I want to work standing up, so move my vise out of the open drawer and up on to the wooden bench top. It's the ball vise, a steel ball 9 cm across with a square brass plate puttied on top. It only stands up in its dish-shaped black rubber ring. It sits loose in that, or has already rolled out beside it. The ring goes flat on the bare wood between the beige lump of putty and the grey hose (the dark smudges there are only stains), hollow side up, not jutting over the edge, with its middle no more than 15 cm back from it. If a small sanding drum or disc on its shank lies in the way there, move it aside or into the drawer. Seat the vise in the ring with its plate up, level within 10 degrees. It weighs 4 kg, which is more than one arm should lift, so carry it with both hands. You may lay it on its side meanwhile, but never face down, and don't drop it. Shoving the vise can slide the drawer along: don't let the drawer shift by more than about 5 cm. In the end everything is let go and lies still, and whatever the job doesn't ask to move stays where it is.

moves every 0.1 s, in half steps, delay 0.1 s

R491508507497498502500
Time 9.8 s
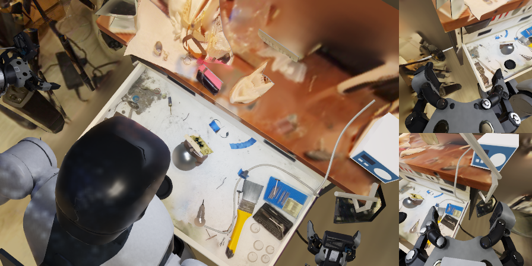C574 R588833286521530593598500478121e507852212 L394826395572555542552498414121e342830300

R478516515492498503500
R462528526487496506491e487484462
R449536533483494508491e487476449
R451538529482492507494
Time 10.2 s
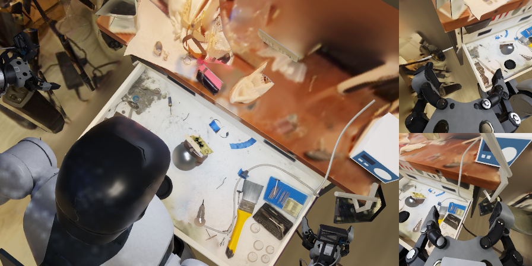C574 R582838291518537591598503480114e506850208 L394826395572555542552498414121e342830300

R451534529484492505500
R448536534482492507500e502480470
R442538536482492507500e508476465
R441540532479490506500
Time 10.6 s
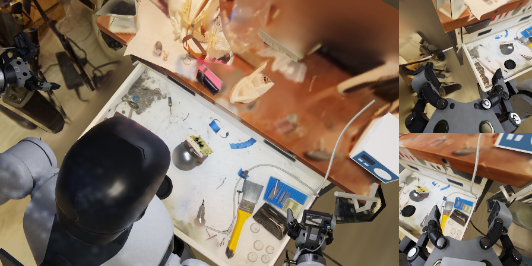C574 R572845297512549587599505484113e506847203 L394826395572555542552498414121e342830300

R441538532481490505500
R442538533481490505500
R439536533482490507500e525480480
R439534533484488505500e535474477
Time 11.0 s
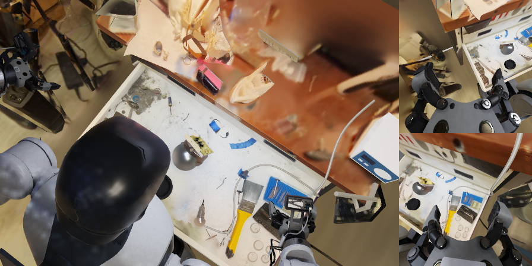C574 R560852304504560580599509488113e508845201 L394826395572555542552498414121e342830300

R440538530483488504500
R438538529483488504500
R438534529481488502500
R438532529483490501500e552478497
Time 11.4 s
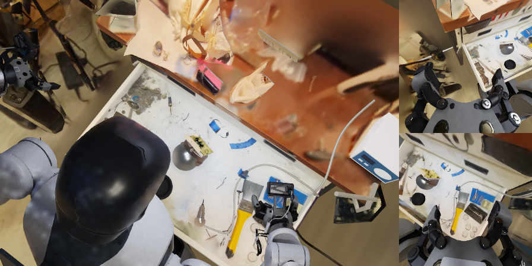C574 R550859308497568573599510494113e514842199 L394826395572555542552498414121e342830300

R438530529484488502500e557474498
R436536523483486501500
R440534525484488500500
R437532524486490501500e550488524
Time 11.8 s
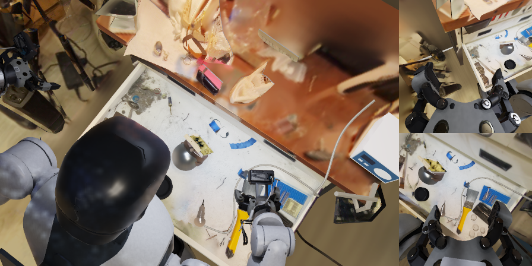C574 R538866314491577564599512499113e523840201 L394826395572555542552498414121e342830300

R436530523484490500500e554486529
R438532519483488498500
R437528520486488498500
R435528521489490499500e529506546
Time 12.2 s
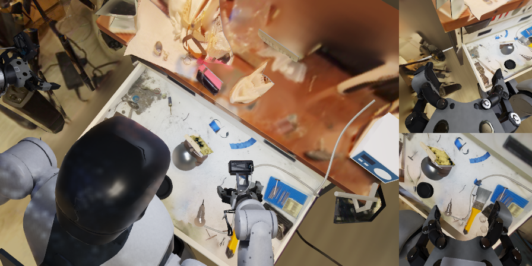C574 R523874318487584553599512505113e531840208 L394826395572555542552498414121e342830300

R432528521489490499500e529506549
R437530514488488497500
R434530517488490497500
R431528516489492499500e509516557
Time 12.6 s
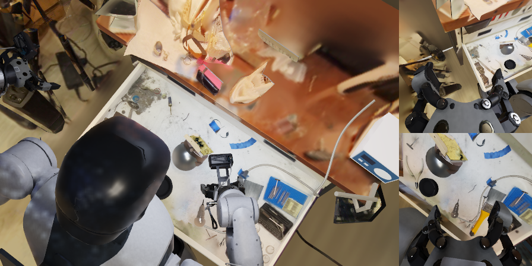C574 R511881320486589544599511510113e534842218 L394826395572555542552498414121e342830300

R427526515490490497500e514510556
R435528511491490495500
R429526511490492497500
R426526510492492496500e496514559
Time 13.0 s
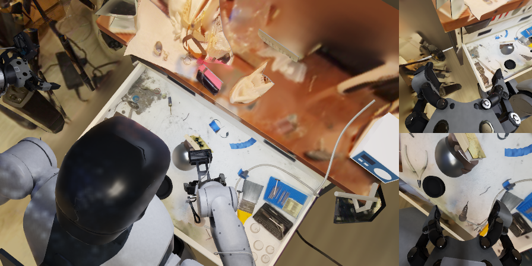C574 R497887322486592536598509515113e533846229 L394826395572555542552498414121e342830300

R425526509492492496500e503508562
R431526506492492493500
R430524505492492493500
R426524503492494493500
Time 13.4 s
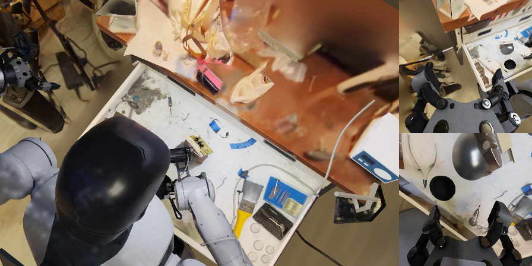C574 R483892323488595529598507518113e532848240 L394826395572555542552498414121e342830300

R436520503495494491500e517484579
R461512503498494494500
R470510504499494496500
R468512502499498496500e502490544
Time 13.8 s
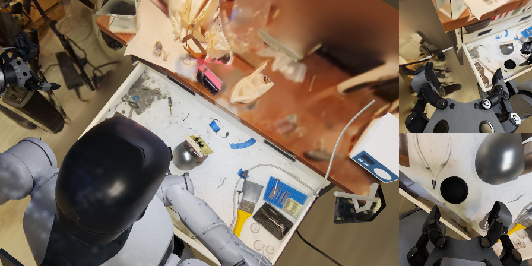C574 R474895323490596526598504521113e533847250 L394826395572555542552498414121e342830300

R466510499499498496500e502488547
R474506503499496496500
R478506502
R483506501499498498500
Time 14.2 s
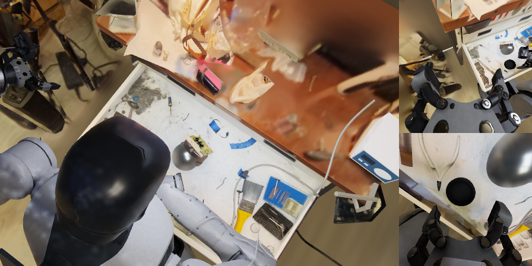C574 R468898323493597525598502522113e533845258 L394826395572555542552498414121e342830300

R486506501e504488530
R486504501500500497500e505486532
R490502503
R488502502500498497500
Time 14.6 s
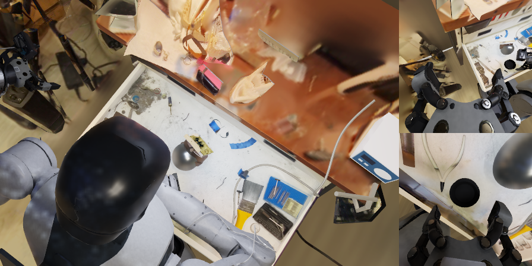C574 R465899322494597525598501522113e533844262 L394826395572555542552498414121e342830300

R491504502
R494502502
Re506492513
Re507490512
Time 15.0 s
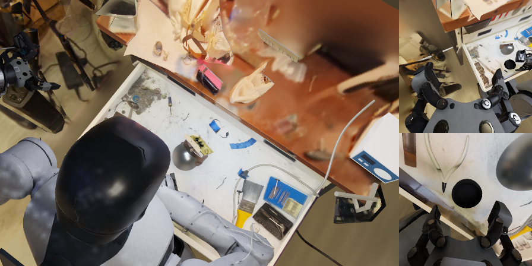C574 R463899322494597524597501522113e532844263 L394826395572555542552498414121e342830300

R502498503
hold
hold
hold
R500508503500498500488
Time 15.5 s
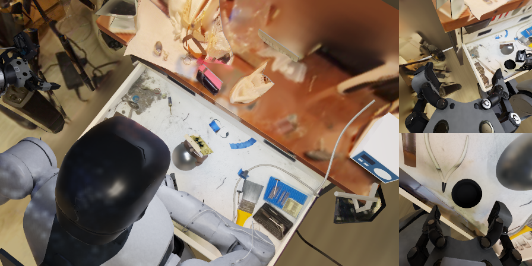C574 R464899322494597524597500523113e533843264 L394826395572555542552498414121e342830300

R501518504500494500488
R501534502497492500493
R503544500497494500500
R502546499e500500497
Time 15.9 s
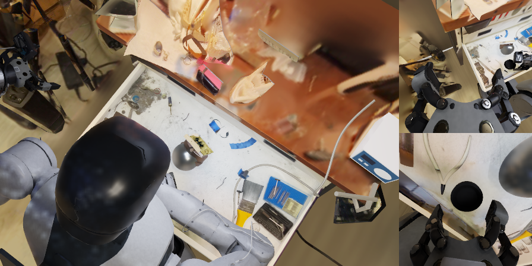C574 R464904324493597524596500527102e532844263 L394826395572555542552498414121e342830300

R502544496e500500500
R506530498499498498485
R503518498499498498485
R500510497500500500479
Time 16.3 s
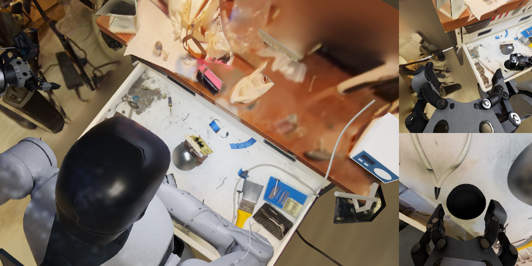C574 R464910324493597524596500528090e532844263 L394826395572555542552498414121e342830300

R499506496500500500486
R499504496500500500487
R499504496498500501488
R499504496498500501488
R499502496
R499498496
R499478496
R502460496
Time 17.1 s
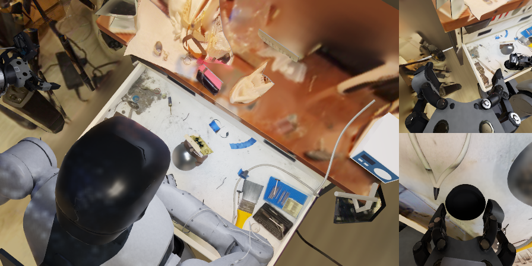C574 R464909323493597523596501528089e533843263 L394826395572555542552498414121e342830300

R514432502504500502490
R524414501507500502490e546460509
R540400502508498504490e559448504
R552394504510498503490
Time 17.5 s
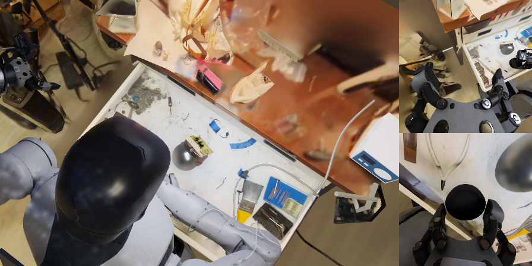C574 R467894322490596525596503529089e539838264 L394826395572555542552498414121e342830300

R563394511510500503490
R564398513507500502490
R572400517506500501490e558428487
R575402520506500501490e557422485
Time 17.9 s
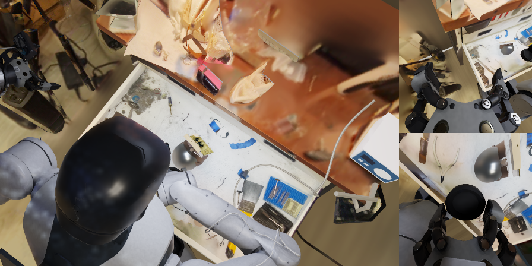C574 R478874322487595527595505530089e549827261 L394826395572555542552498414121e342830300

R584404528509502498490
R584406528506502498490
R585412527
R590414533
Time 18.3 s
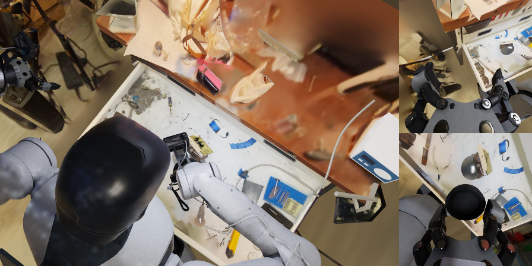C574 R492856326486595529595505532089e558814258 L394826395572555542552498414121e342830300

R596418536
R597422538
R600428538502502496490
R601432540e516428485
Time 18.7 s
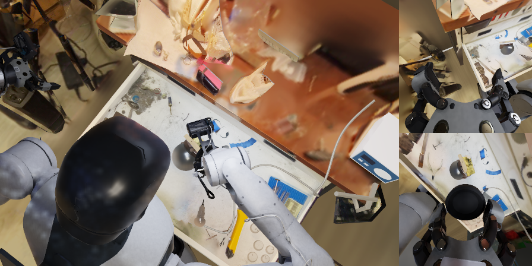C574 R507844332486595529595504532089e563803254 L394826395572555542552498414121e342830300

R591446537
R579456534499504496490
R568466528e502456503
R545476521
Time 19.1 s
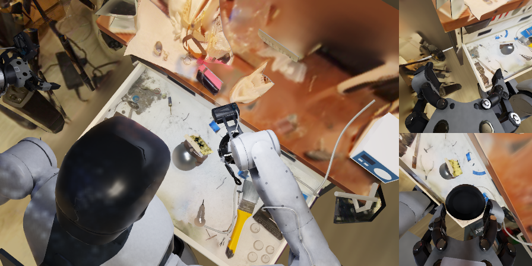C574 R525834339488595527595503532088e565793253 L394826395572555542552498414121e342830300

R546478522
R555480528499500498490
R566476534498502497490e498460514
R540482522e499460508
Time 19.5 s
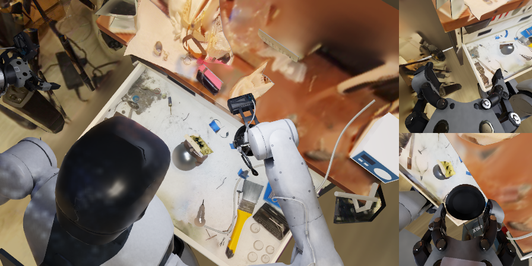C574 R535831344488596526595503532088e564788254 L394826395572555542552498414121e342830300

R544484523
R555488530498500497490
R563490534
R540492524e494468518
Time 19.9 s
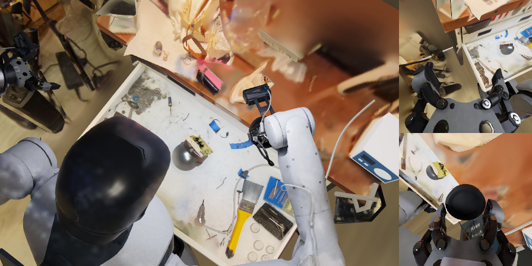C574 R546829349490596525595502531088e564783257 L394826395572555542552498414121e342830300

R533494519498500497490e493464513
R536494520
R532494521
R524498517
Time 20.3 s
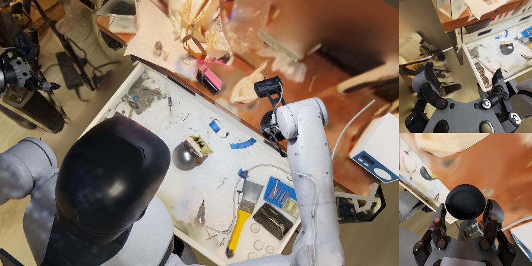C574 R551828352491597524595501531088e563779260 L394826395572555542552498414121e342830300

R518498513e492468509
R516498510499500498490e492462506
R519492508
R515494509
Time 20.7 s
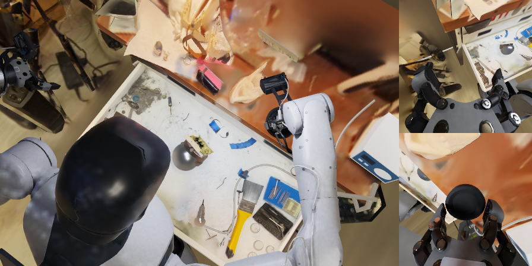C574 R556829355492597523595501531088e561775262 L394826395572555542552498414121e342830300

R511496507
R511496507499500498490e491470507
R508498507e489464506
R509494505
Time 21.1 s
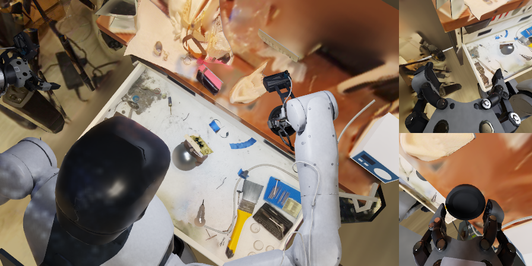C574 R557829356492597522595501531088e561773263 L394826395572555542552498414121e342830300

R502494503
R500494503
R500494503
R498496501
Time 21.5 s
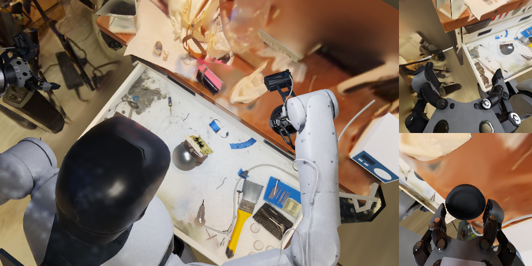C574 R558829356492597523595500531088e560771264 L394826395572555542552498414121e342830300

hold
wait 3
R501510502
R501518504
R502522503
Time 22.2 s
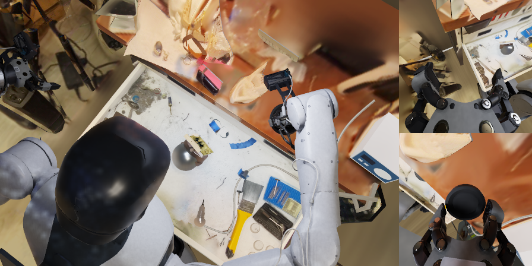C574 R558830357492597523595500531088e560770264 L394826395572555542552498414121e342830300

R503518500e497486502
R503516500e496480501
R504512499
R500512500
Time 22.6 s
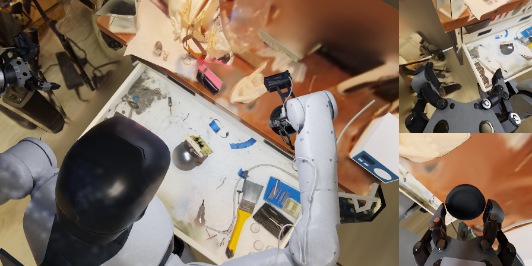C574 R558833357492597523595500531088e559769264 L394826395572555542552498414121e342830300

R499514498
R499514498
R502510499e497490500
R502506499e497488500
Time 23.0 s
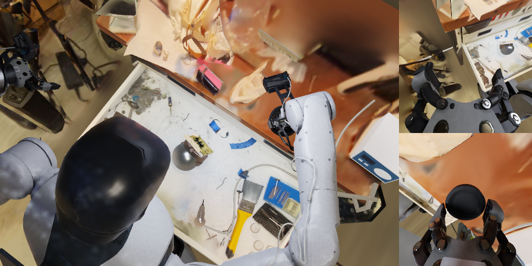C574 R558835357492597523595501531088e559769264 L394826395572555542552498414121e342830300

hold
hold
hold
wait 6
R500500500500500500514
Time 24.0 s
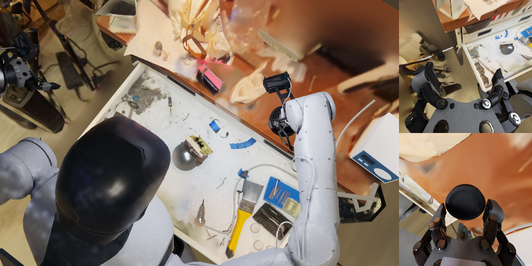C574 R558835357492597523595500531088e559768265 L394826395572555542552498414121e342830300

R500500500500500500505
hold
hold
hold
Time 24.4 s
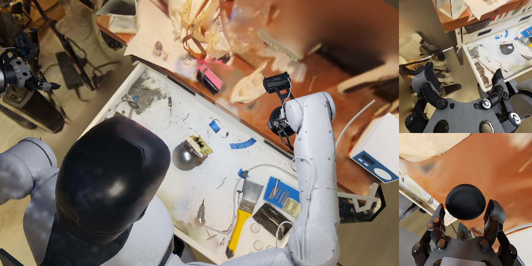C574 R558835357492597523595500531093e559768265 L394826395572555542552498414121e342830300

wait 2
R500490500500500500506
R500480500500500500506
R499462498501504502494
R498450497501506502491
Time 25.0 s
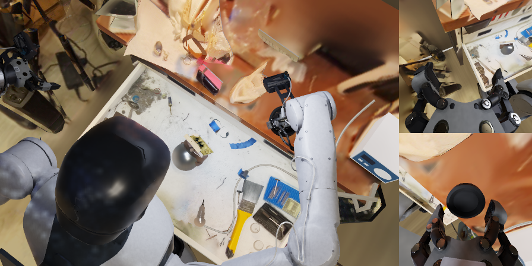C574 R558832357492597522595501530095e559766264 L394826395572555542552498414121e342830300

R490456490505518503460
R483468482505526506462e501472466
R476482473505532509460e503474459
R478488472503536508471
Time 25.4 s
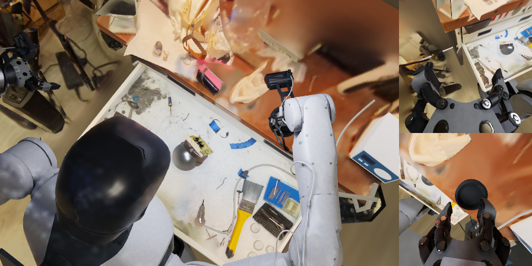C574 R554825354492596526599504513049e559763259 L394826395572555542552498414121e342830300

R472496471505536509482
R469500474506536511493
R466506473506536511500
R466508476506534511500
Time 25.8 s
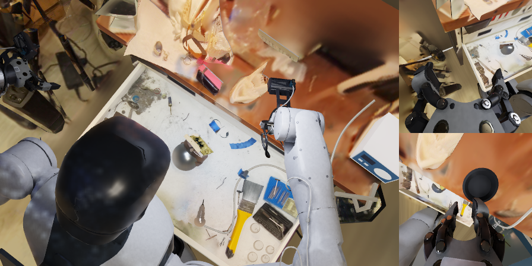C574 R549826349494595531599510490031e560762252 L394826395572555542552498414121e342830300

R461512477504534512500
R460514478504536512500
R458520480504536512500
R457524481504534512500
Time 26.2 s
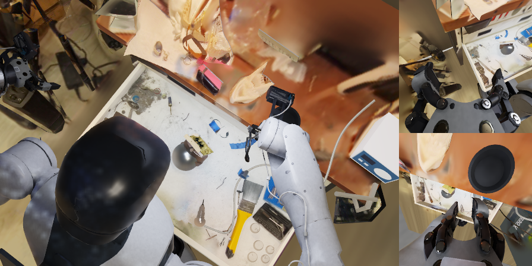C574 R540829345496593536590519461031e562765247 L394826395572555542552498414121e342830300

R455528482504534512500
R453532483504534512500
R453534483503534513500
R453536483503534513500
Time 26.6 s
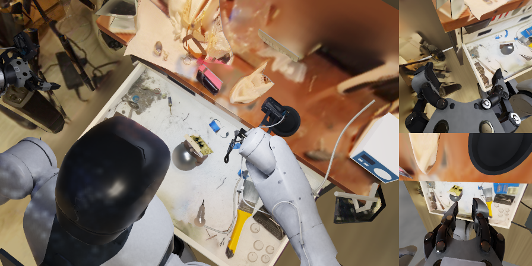C574 R530835342496591540575529441031e563769245 L394826395572555542552498414121e342830300

R462536484502536509500
R460538486502536509500
R456540487502534512500
R452544487503532513500e497496528
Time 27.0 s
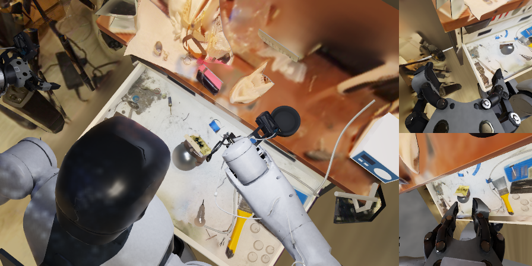C574 R524841340500590543556535425031e562767247 L394826395572555542552498414121e342830300

R453544492503532513500e490482536
R460544488500534510500
R460544491502534512500
R457548491500532513500
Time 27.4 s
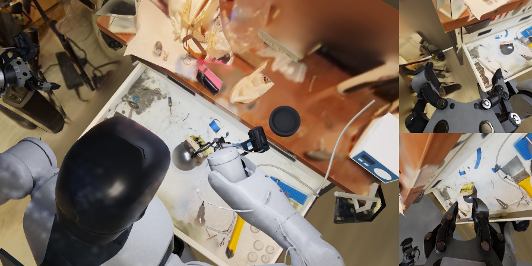C574 R515849339503589545531542415031e561766254 L394826395572555542552498414121e342830300

R458548492500532513500
R459546494500534513500
R461546496501534514500
R462546497501532514500
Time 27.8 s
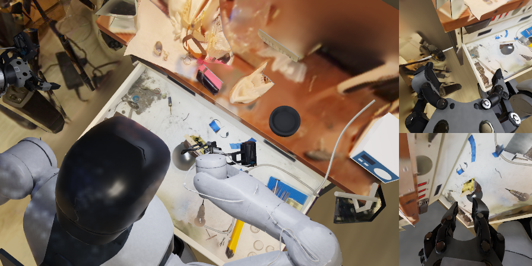C574 R508858339506589546504546411031e560771263 L394826395572555542552498414121e342830300

R466546496500532516500
R469544499501534514500
R474542500501534514500
R473542498500534516500e492558529
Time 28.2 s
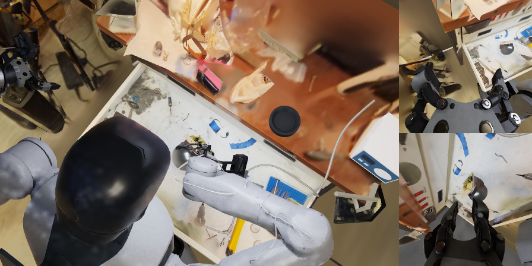C574 R502866339509588546477547415031e558779271 L394826395572555542552498414121e342830300

R480538503498534514500e492558522
R483534504498532514500
R488522502499520508500
R493520501499518508500
